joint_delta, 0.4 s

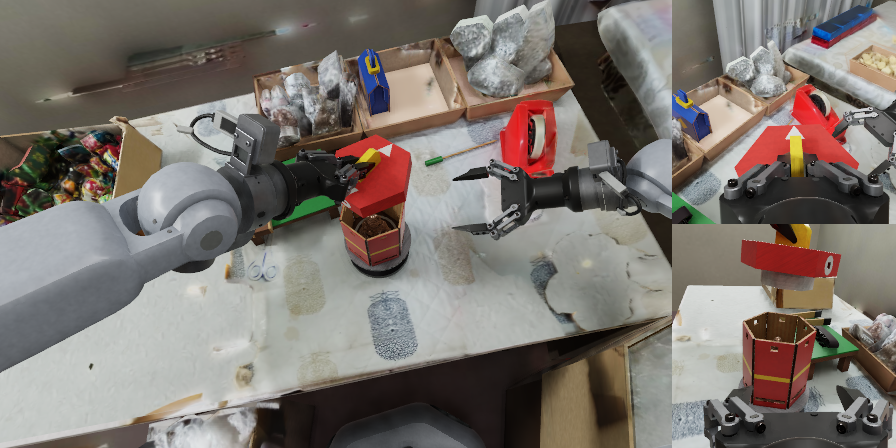R joints -125 -1 71 100 62 13 -51, 436 -260 190, 40 82 -41, 91 -39 10, 90. L joints 115 57 -89 -112 -125 18 -8, 480 -127 324, 36 -71 -61, -85 -52 12, 12. Camera 137 -56 851, 45 0 -89, -27 -95 -14

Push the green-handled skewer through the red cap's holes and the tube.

R507503508511463496507501 L533530521470556471428488
